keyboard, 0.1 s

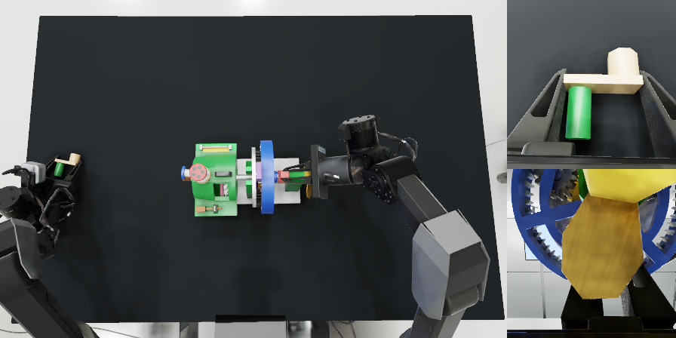R 71 718 86, -85 53 -1, 1 1 -100, 14. L -479 843 132, 18 48 86, 98 0 -20, 54. Camera 853, 0 99 14, 100 0 0

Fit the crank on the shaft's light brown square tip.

R> x14 L> x41
